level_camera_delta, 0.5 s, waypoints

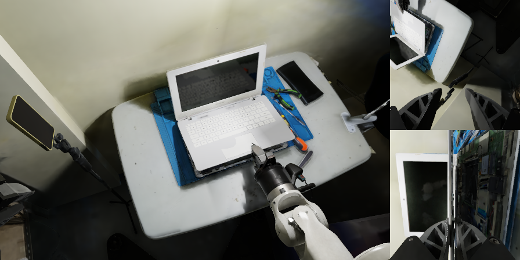R 161 779 305, -32 28 90, 10 96 -26, 5. L -304 509 102, 22 89 40, -61 45 -66, 34. Camera 860, 0 91 42, 100 0 0

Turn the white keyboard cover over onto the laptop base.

R498512506486499496531 L500500500500500500501
